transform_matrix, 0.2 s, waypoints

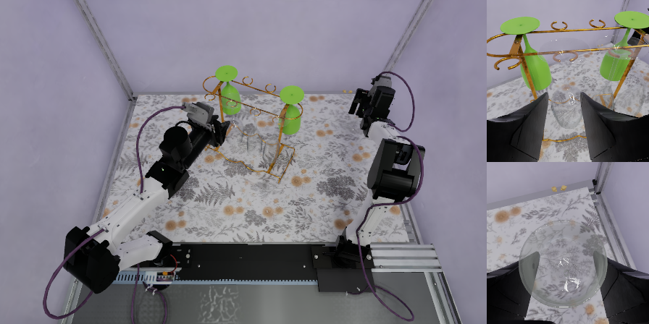R 551 -446 148, 89 -22 -39, -24 -97 0, 70. L 342 95 316, 86 -51 5, -52 -86 0, 40. Camera -169 19 940, 50 1 -86, 1 -100 -1
right matrix: 0.375 -0.245 0.894 0.551 -0.097 -0.970 -0.225 -0.446 0.922 -0.002 -0.388 0.148; gripper: 0.070
left matrix: -0.039 -0.515 0.856 0.342 0.024 -0.857 -0.514 0.095 0.999 0.000 0.046 0.316; gripper: 0.040

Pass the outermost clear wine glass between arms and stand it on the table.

right matrix: 0.375 -0.244 0.894 0.551 -0.097 -0.970 -0.224 -0.446 0.922 -0.002 -0.387 0.138; gripper: 0.058
left matrix: -0.020 -0.515 0.857 0.343 0.006 -0.857 -0.515 0.096 1.000 -0.005 0.020 0.307
